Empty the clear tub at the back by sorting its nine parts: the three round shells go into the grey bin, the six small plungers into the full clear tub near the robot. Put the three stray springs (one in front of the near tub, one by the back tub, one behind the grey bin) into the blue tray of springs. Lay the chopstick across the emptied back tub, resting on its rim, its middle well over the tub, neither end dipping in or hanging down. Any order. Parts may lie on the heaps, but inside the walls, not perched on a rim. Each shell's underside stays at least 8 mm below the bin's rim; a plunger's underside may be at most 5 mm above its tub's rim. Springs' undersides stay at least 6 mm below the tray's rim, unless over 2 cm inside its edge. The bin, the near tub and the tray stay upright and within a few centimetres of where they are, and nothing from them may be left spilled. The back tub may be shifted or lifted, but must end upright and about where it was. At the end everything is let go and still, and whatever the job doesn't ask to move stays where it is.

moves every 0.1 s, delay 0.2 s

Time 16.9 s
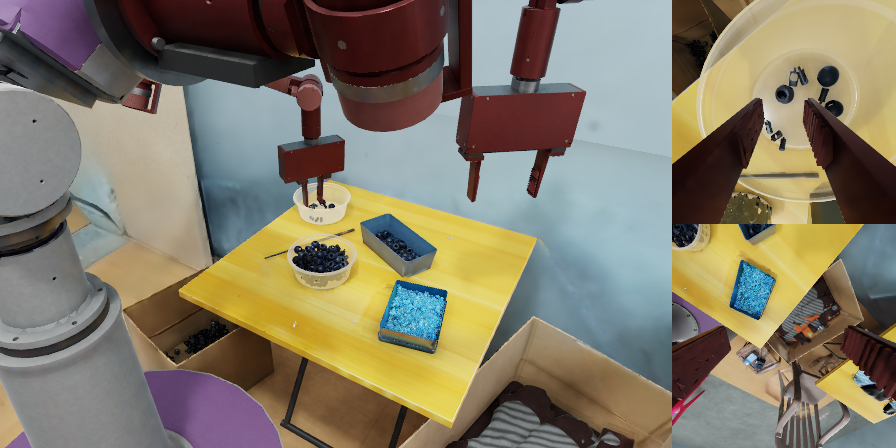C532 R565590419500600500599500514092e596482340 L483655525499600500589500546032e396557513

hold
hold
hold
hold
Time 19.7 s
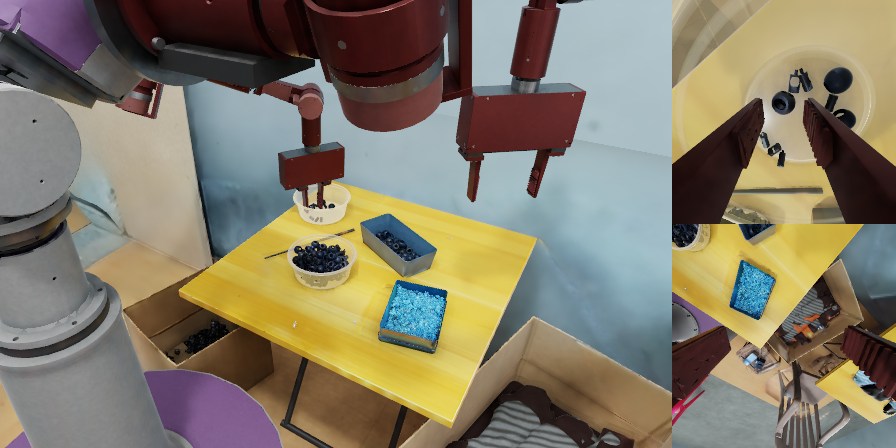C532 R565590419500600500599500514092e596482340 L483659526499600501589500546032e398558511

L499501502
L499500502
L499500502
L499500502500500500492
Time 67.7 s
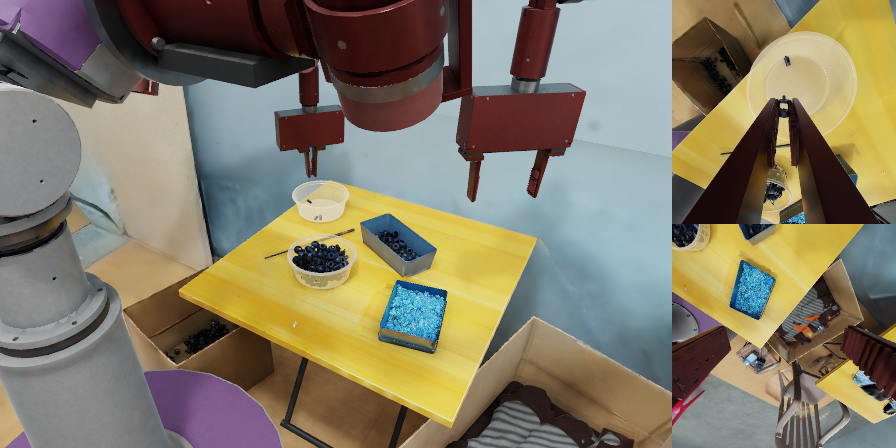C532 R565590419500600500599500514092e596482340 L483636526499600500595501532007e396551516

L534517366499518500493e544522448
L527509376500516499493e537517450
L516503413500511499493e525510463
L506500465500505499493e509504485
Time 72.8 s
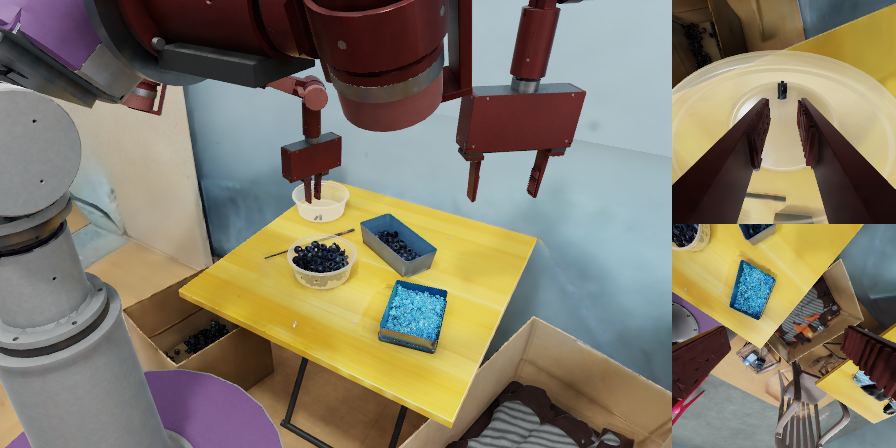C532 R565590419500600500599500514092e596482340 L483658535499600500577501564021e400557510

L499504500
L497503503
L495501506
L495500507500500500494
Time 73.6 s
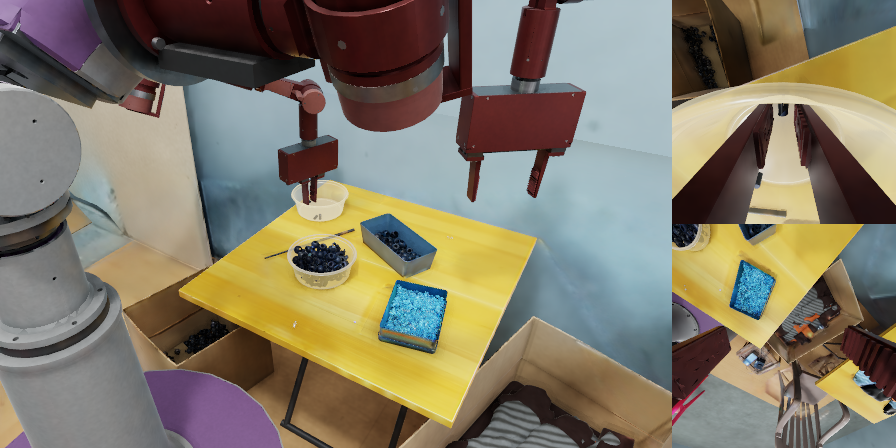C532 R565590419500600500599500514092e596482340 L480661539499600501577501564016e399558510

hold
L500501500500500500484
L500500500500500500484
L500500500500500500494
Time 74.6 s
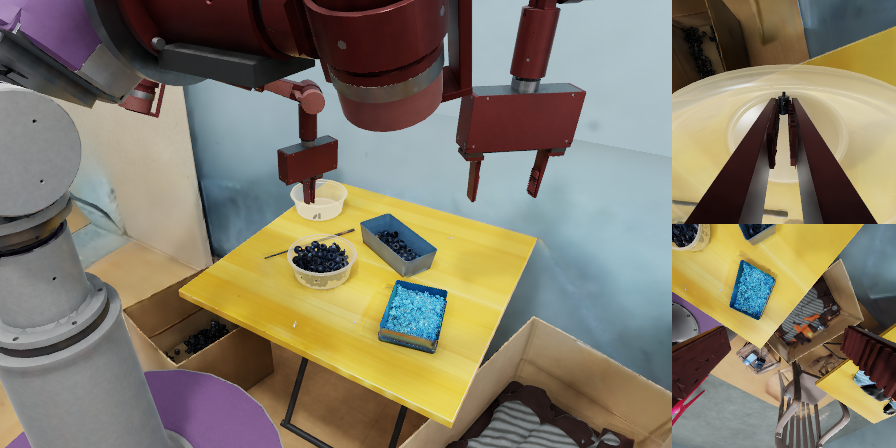C532 R565590419500600500599500514092e596482340 L480659538499600500577501564007e399556511

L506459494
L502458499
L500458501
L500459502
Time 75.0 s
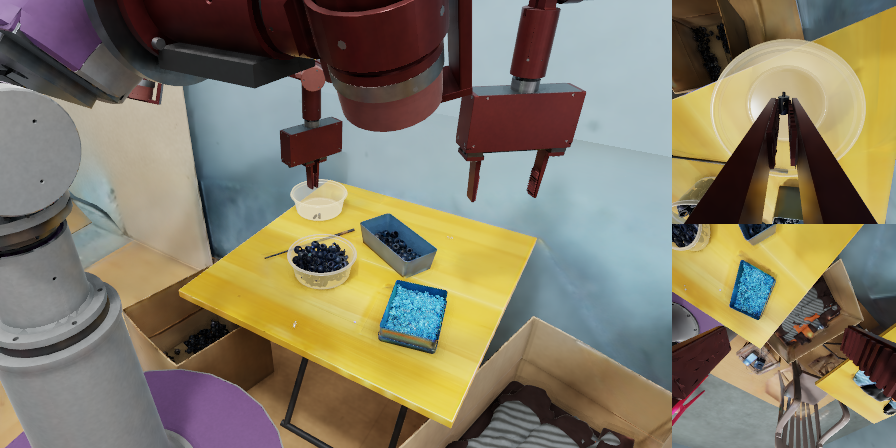C532 R565590419500600500599500514092e596482340 L483642535499600500577501564007e397551516

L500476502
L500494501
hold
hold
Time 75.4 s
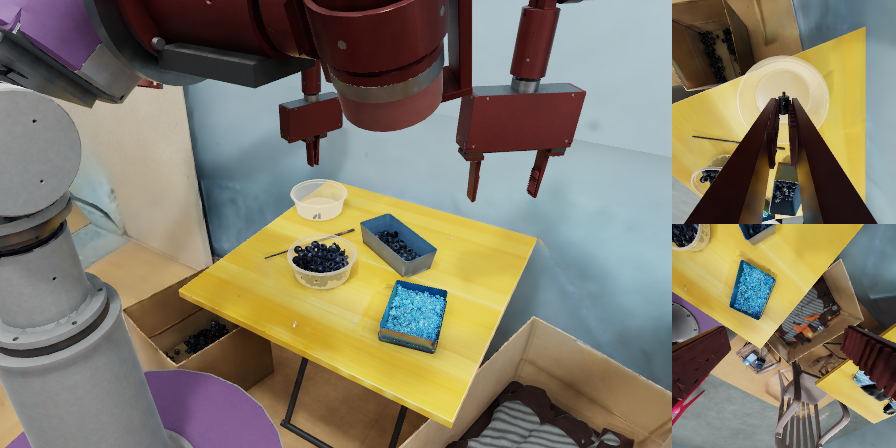C532 R565590419500600500599500514092e596482340 L484631535500600500577500564007e395547519

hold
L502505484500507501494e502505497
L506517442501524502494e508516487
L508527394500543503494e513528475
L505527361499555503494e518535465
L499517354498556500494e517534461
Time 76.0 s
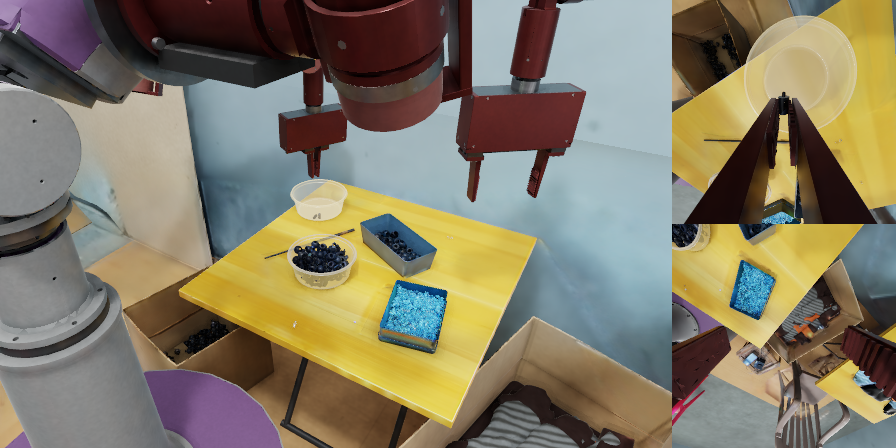C532 R565590419500600500599500514092e596482340 L485637512497600502594503533007e398552514

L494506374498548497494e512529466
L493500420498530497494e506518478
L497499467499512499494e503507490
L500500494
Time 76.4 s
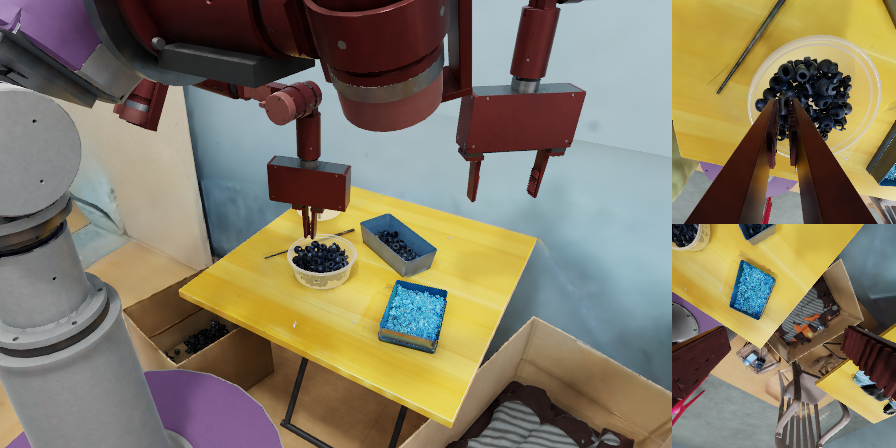C532 R565590419500600500599500514092e596482340 L484642461499600501594501465007e403563502

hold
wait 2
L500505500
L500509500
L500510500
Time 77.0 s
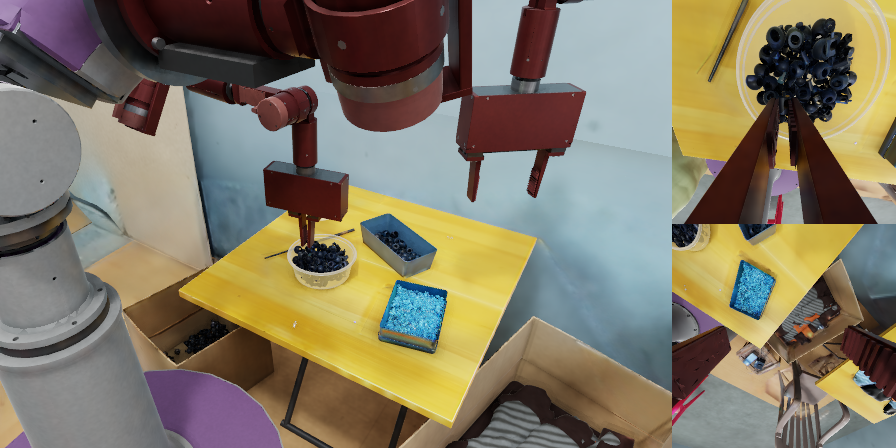C532 R565590419500600500599500514092e596482340 L484642461499600501593501464007e403565500

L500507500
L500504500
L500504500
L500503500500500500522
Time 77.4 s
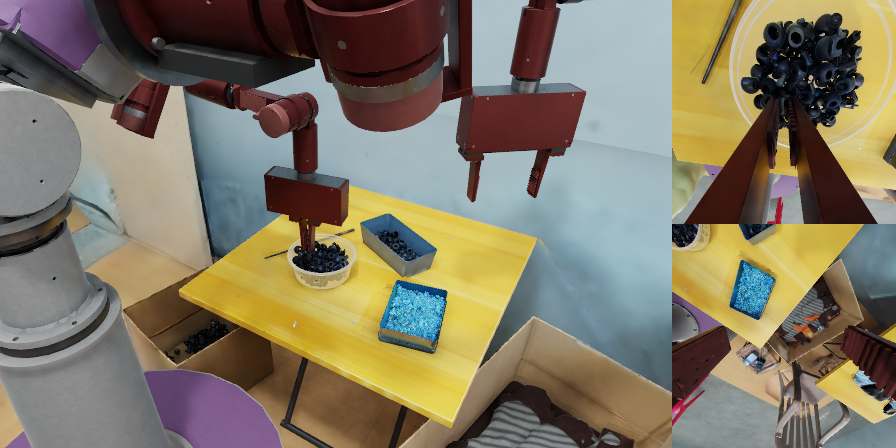C532 R565590419500600500599500514092e596482340 L484645461499600501593501464007e403566500

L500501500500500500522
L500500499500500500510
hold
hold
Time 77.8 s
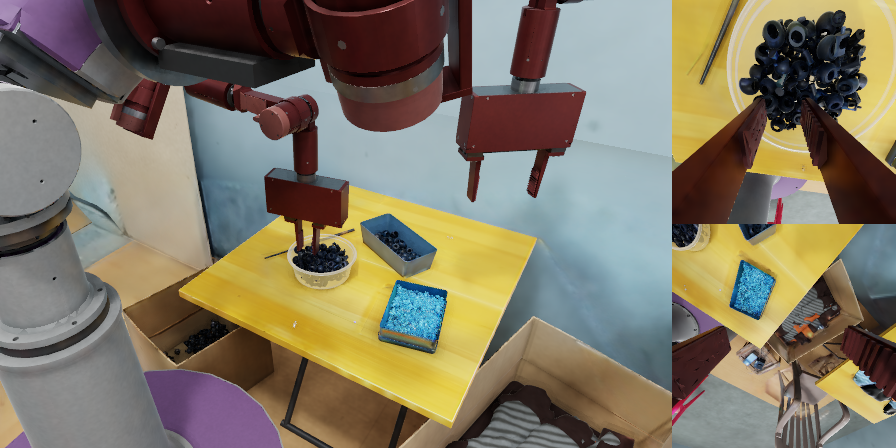C532 R565590419500600500599500514092e596482340 L484646461499600501593501464028e403566500

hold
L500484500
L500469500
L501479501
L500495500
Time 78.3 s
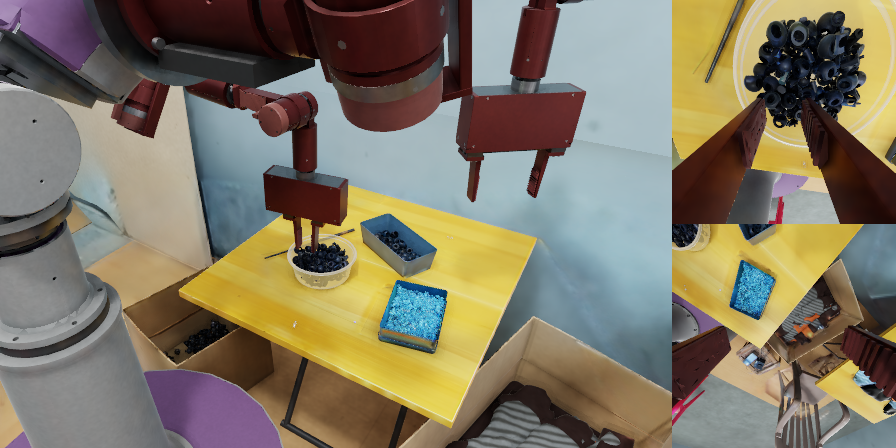C532 R565590419500600500599500514092e596482340 L483640461499600501593502464028e403565500

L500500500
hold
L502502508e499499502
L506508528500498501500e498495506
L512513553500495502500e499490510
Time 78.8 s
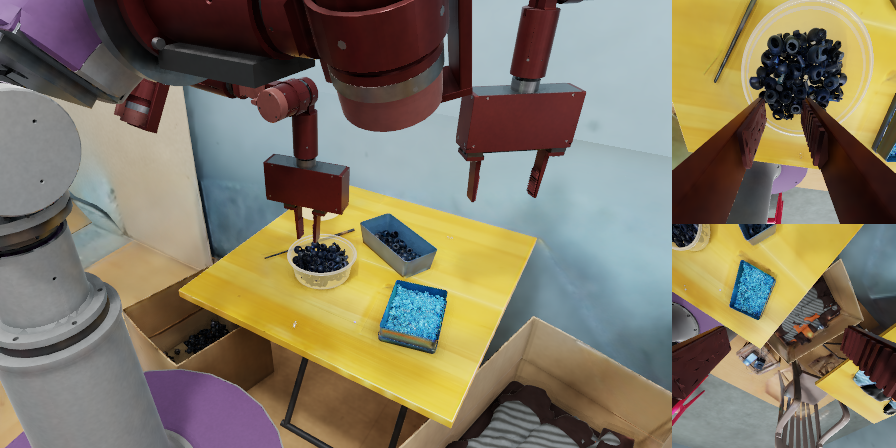C532 R565590419500600500599500514092e596482340 L484639461499600501593501464028e404562502

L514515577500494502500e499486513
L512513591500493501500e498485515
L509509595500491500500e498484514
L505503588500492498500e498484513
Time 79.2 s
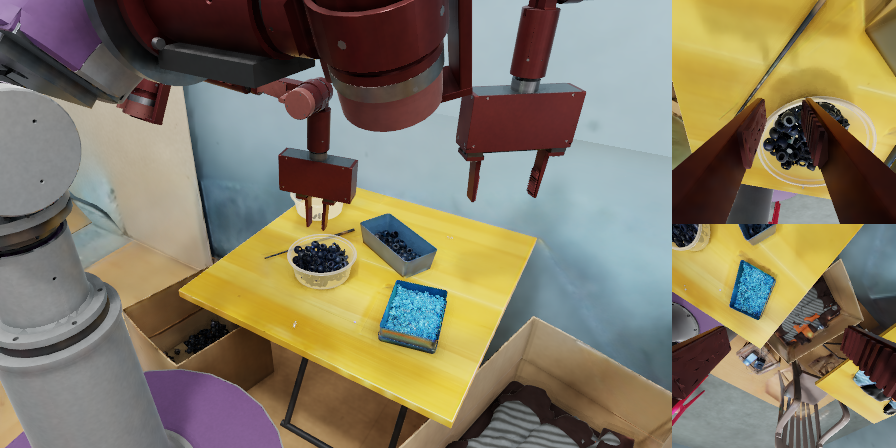C532 R565590419500600500599500514092e596482340 L489645491496600501596504471028e403558506

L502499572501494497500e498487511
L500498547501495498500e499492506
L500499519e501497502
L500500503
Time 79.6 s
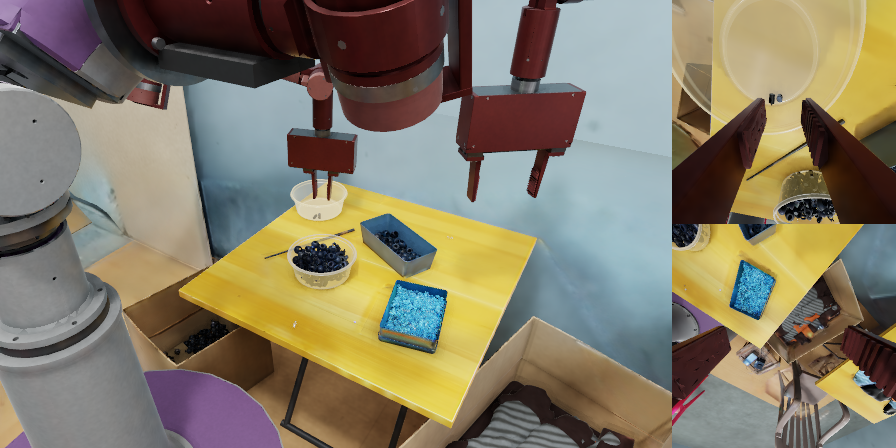C532 R565590419500600500599500514092e596482340 L490646522499600501598502481028e402553511

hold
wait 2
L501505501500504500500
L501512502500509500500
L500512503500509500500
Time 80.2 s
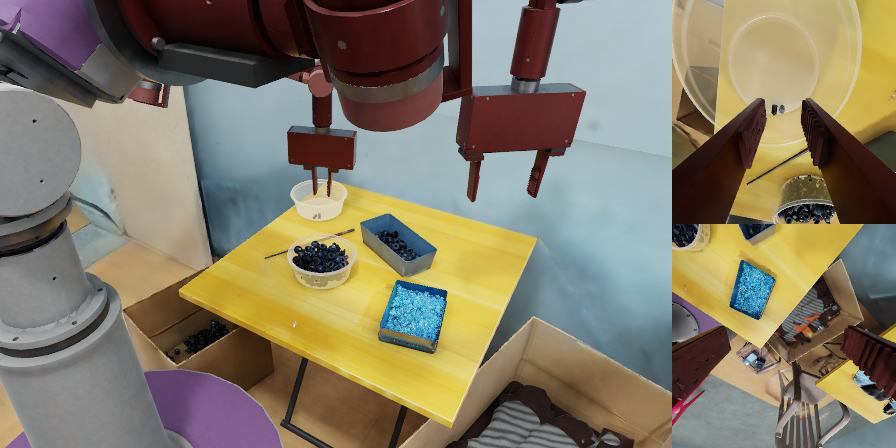C532 R565590419500600500599500514092e596482340 L490646523499600501598501478028e402553511

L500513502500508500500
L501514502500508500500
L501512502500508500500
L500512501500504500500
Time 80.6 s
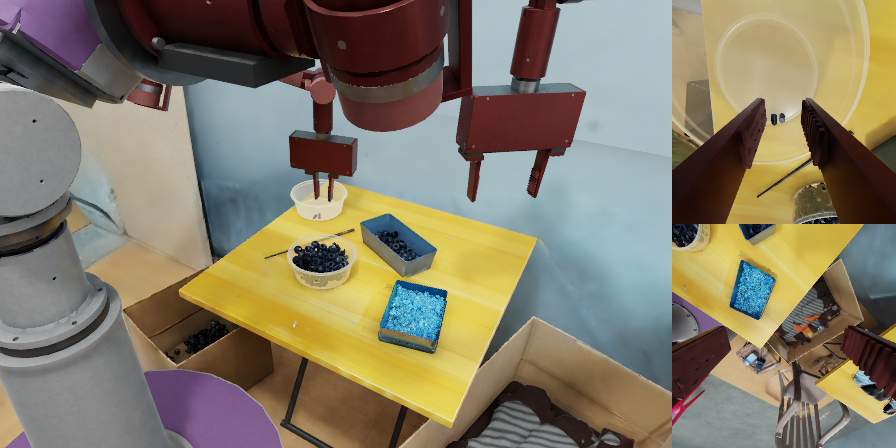C532 R565590419500600500599500514092e596482340 L491652524500600501594501465028e404554509

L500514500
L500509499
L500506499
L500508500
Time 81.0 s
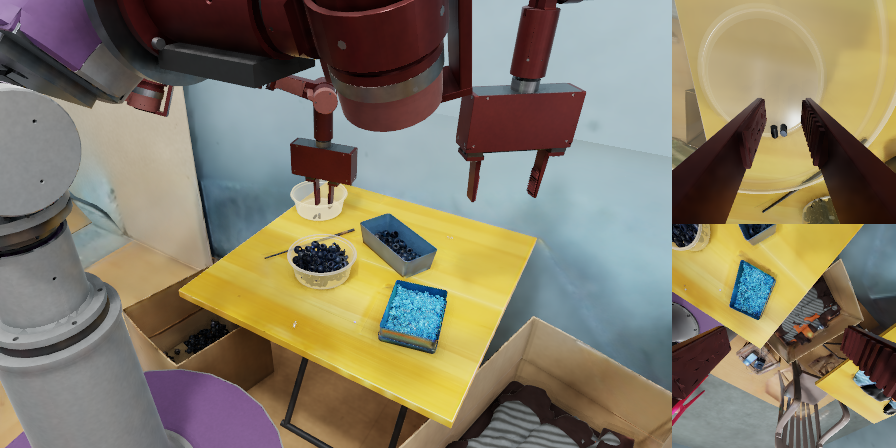C532 R565590419500600500599500514092e596482340 L491656525499600501593501462028e405556506

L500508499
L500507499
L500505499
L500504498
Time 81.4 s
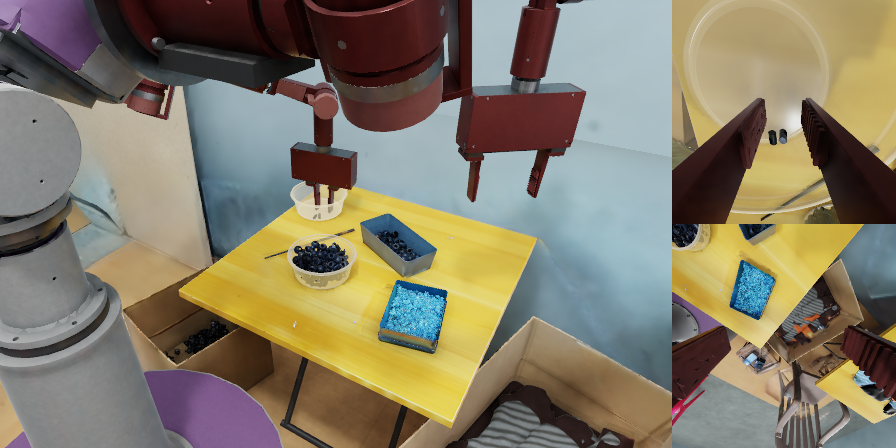C532 R565590419500600500599500514092e596482340 L491659525500600501592501462028e406557505

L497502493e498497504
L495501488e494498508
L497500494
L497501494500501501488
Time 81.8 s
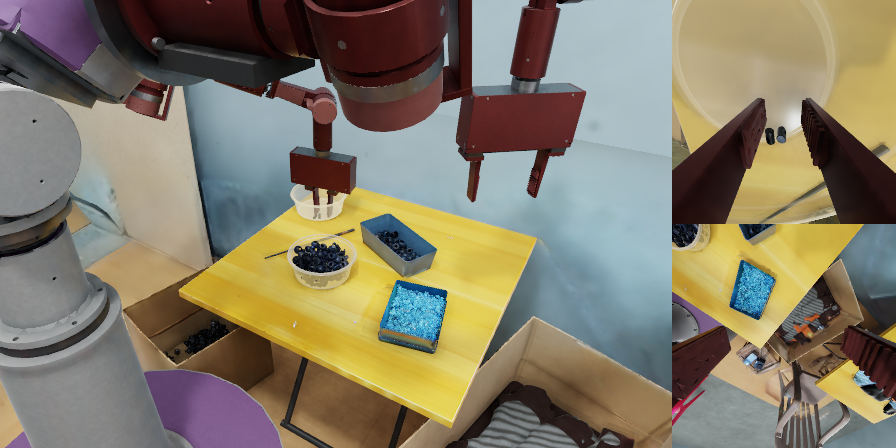C532 R565590419500600500599500514092e596482340 L490661521500600501592501462028e405557505

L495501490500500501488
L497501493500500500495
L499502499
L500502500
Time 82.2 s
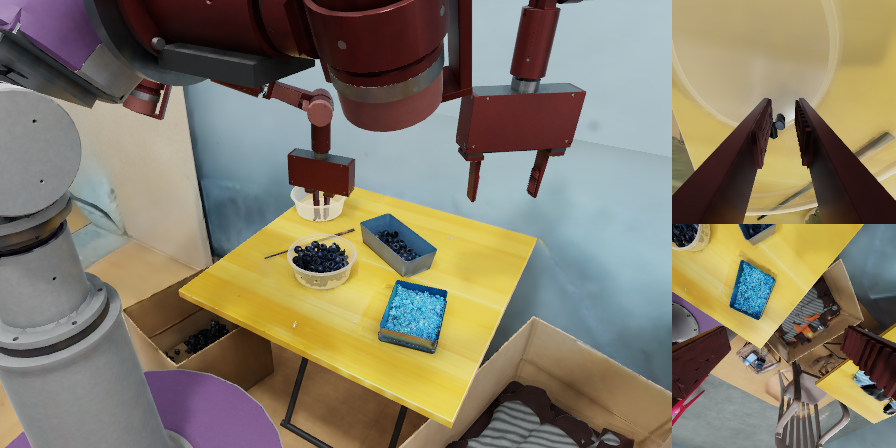C532 R565590419500600500599500514092e596482340 L489661518499600501592501461017e404557506

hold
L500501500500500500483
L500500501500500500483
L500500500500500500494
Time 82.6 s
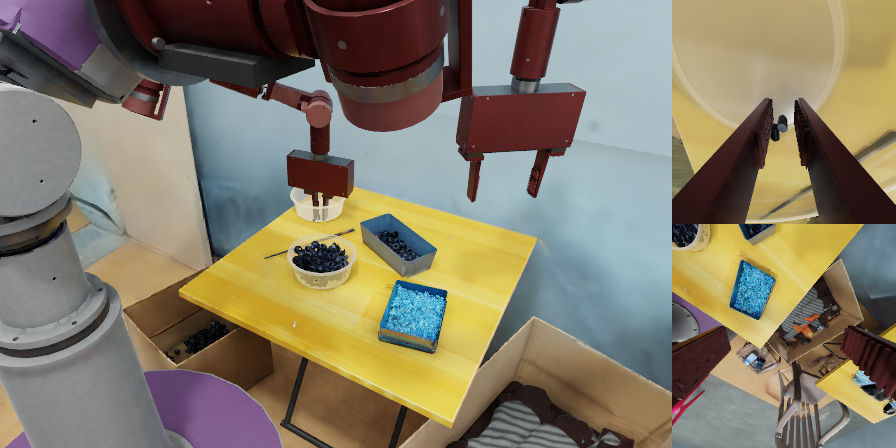C532 R565590419500600500599500514092e596482340 L488661519499600501592501462006e403558507

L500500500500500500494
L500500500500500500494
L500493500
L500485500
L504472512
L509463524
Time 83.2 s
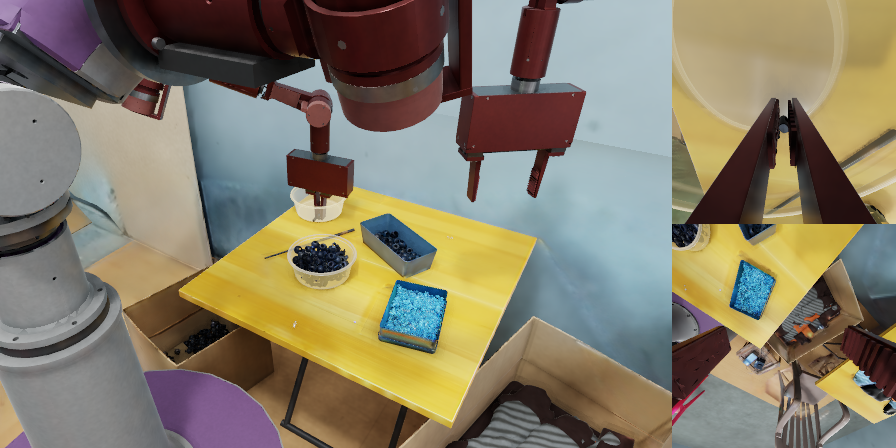C532 R565590419500600500599500514092e596482340 L488659519499600501592502461006e403556508

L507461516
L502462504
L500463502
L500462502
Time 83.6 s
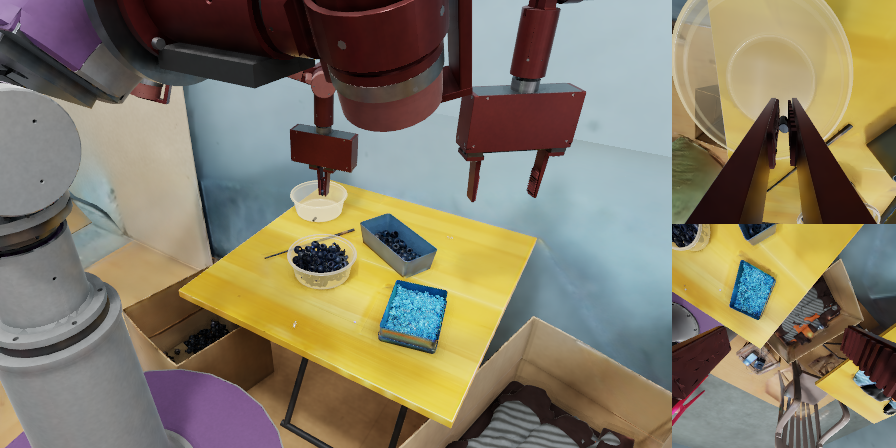C532 R565590419500600500599500514092e596482340 L491643524499600501592502461006e403549512

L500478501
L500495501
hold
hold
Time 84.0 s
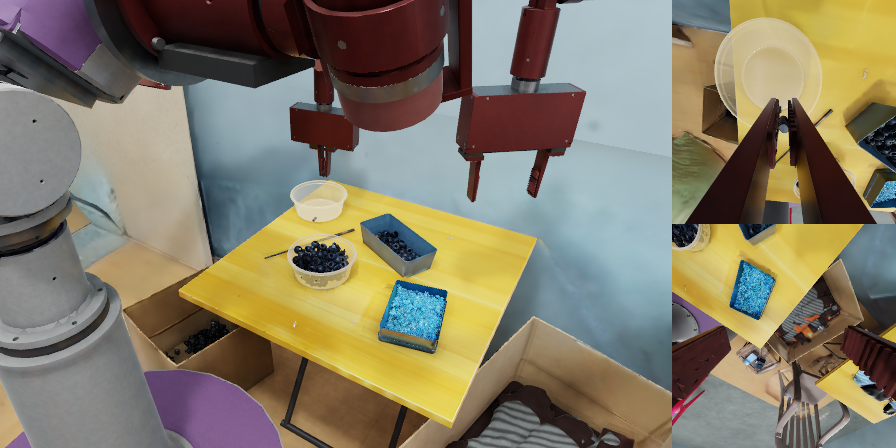C532 R565590419500600500599500514092e596482340 L491633524500600501592501461006e403546514

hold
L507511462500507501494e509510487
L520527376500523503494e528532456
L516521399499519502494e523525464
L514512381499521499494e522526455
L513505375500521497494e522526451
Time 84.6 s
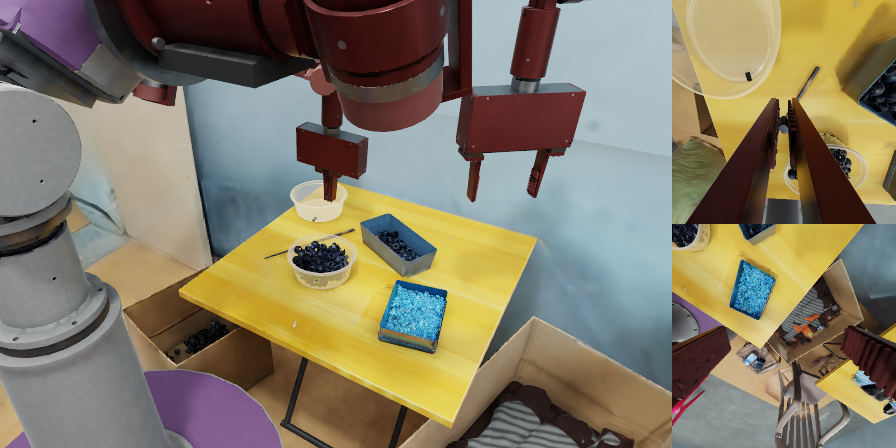C532 R565590419500600500599500514092e596482340 L496641492497600500582503443006e409553504

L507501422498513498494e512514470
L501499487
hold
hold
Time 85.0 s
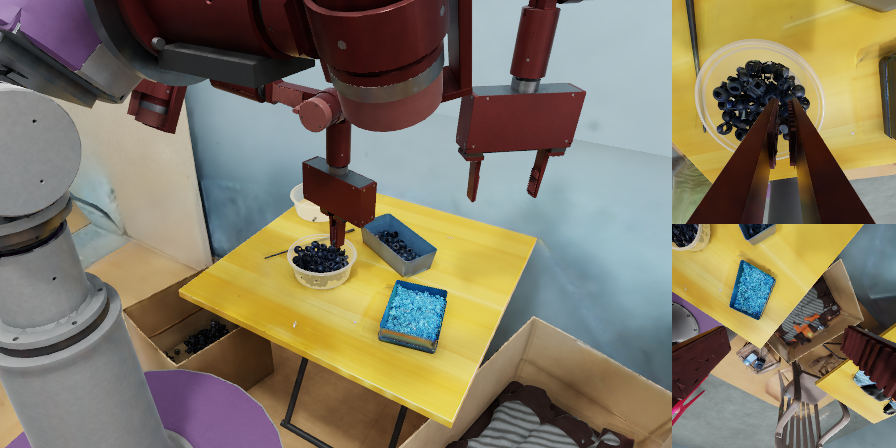C532 R565590419500600500599500514092e596482340 L499642461499600501570501429006e415559492

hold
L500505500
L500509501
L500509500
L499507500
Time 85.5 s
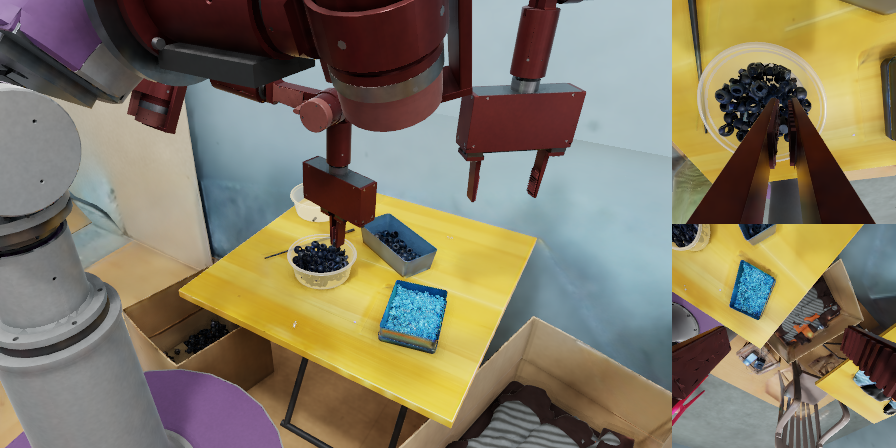C532 R565590419500600500599500514092e596482340 L499643462499600501570501429006e415560492

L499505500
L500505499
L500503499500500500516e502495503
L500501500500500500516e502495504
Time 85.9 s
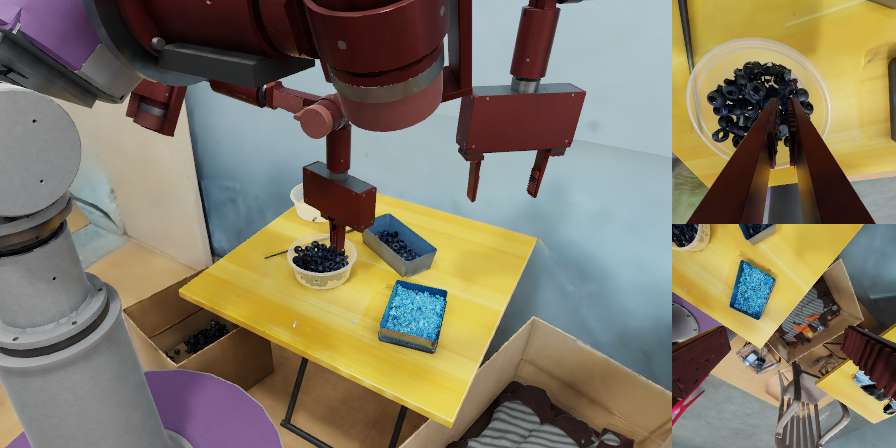C532 R565590419500600500599500514092e596482340 L499646462499600501570501429006e415560491

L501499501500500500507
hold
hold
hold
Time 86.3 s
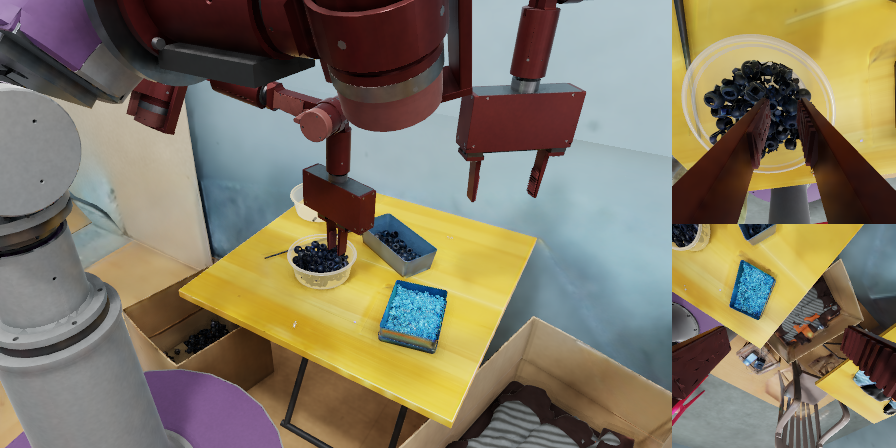C532 R565590419500600500599500514092e596482340 L499646461499600501570502429021e415559492

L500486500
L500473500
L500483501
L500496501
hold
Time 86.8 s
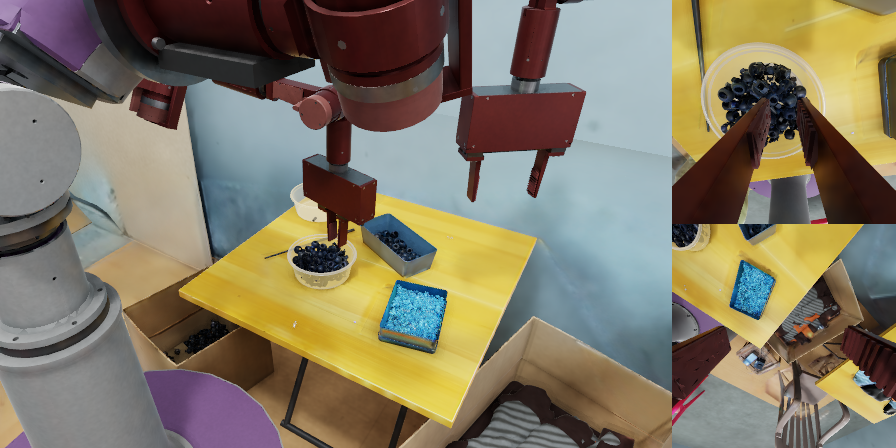C532 R565590419500600500599500514092e596482340 L500639461500600501570501428021e415557494

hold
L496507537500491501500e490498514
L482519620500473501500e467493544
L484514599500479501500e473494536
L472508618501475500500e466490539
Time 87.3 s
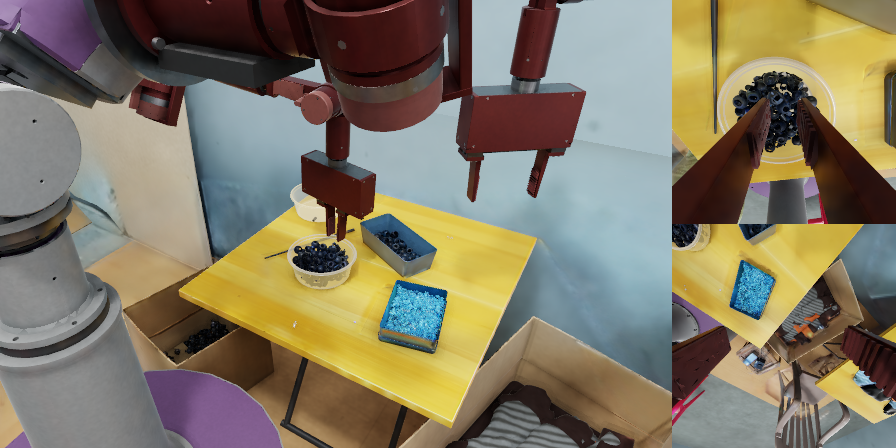C532 R565590419500600500599500514092e596482340 L496644483498600500581501442021e411556500

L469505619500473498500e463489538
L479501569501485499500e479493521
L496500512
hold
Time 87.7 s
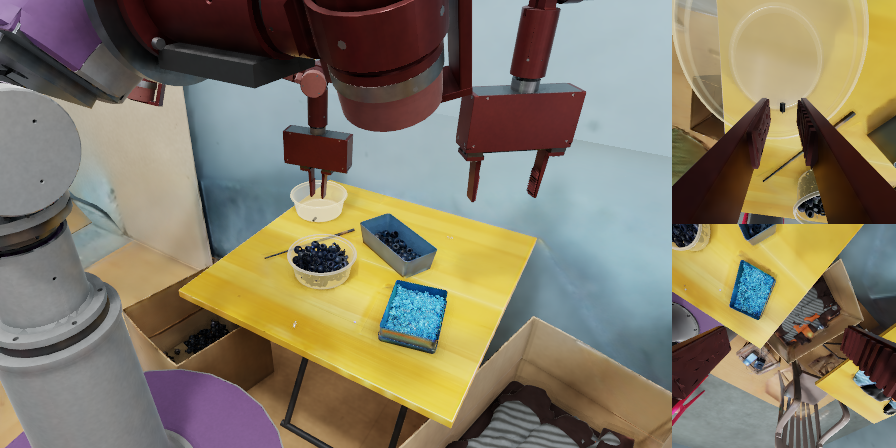C532 R565590419500600500599500514092e596482340 L486645523499600501595501469021e399553514

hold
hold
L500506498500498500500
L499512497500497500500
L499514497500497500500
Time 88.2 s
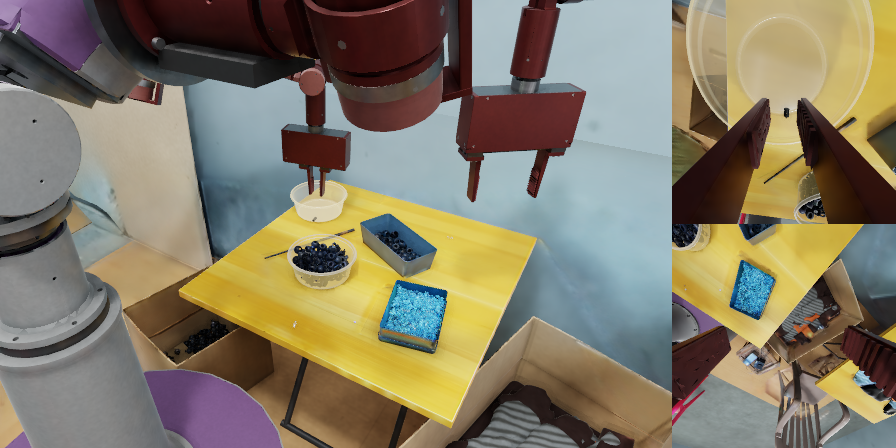C532 R565590419500600500599500514092e596482340 L486646522499600500595501470021e398553514

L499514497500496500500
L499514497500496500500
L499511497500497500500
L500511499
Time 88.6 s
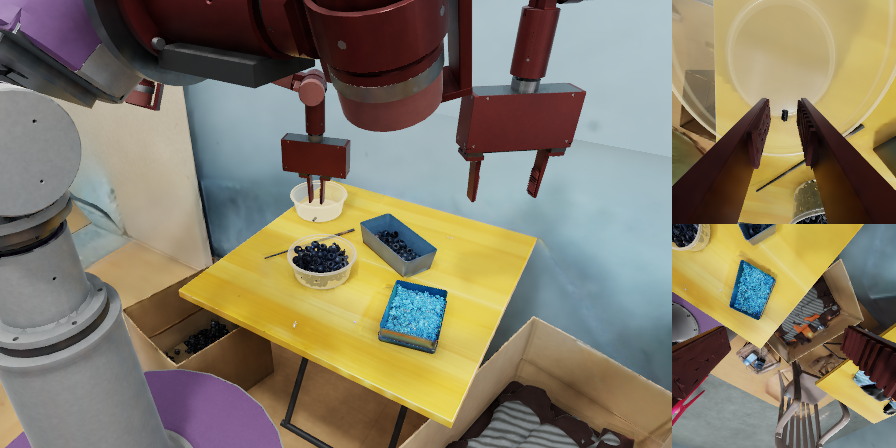C532 R565590419500600500599500514092e596482340 L486652521499600500597501475021e398555512

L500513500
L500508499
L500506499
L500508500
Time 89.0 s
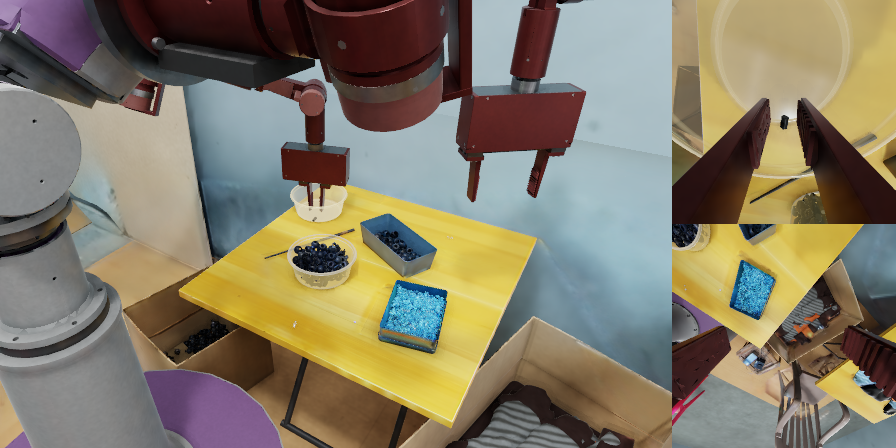C532 R565590419500600500599500514092e596482340 L486656520499600500597501477021e399557511

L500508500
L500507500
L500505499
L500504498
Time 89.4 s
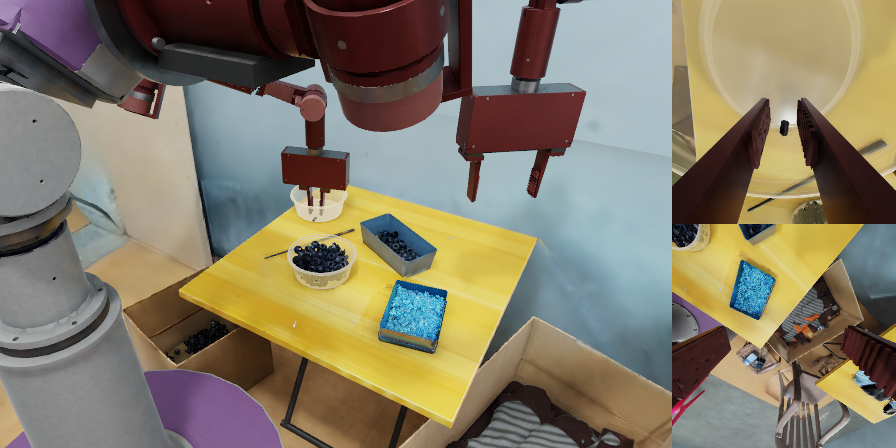C532 R565590419500600500599500514092e596482340 L486659520499600500597501477021e399558509

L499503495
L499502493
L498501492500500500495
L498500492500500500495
